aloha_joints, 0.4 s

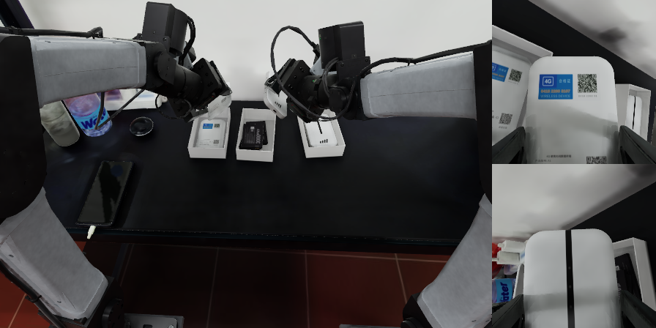R joints 18 99 58 7 -18 49, 440 -30 143, 65 54 -53, -5 -67 -74, 63. L joints -11 96 65 -19 15 -41, 427 104 134, 57 -37 -74, 24 -78 57, 62. Camera -89 0 563, 63 6 -78, 5 -100 -3
[-0.186, 1.679, 1.141, -0.329, 0.255, -0.722, 0.63, 0.319, 1.724, 1.018, 0.116, -0.314, 0.862, 0.64]

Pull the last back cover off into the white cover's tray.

[-0.248, 1.821, 1.306, -0.637, -0.065, -0.313, 0.22, 0.258, 1.685, 1.056, -0.235, -0.027, 0.322, 0.22]
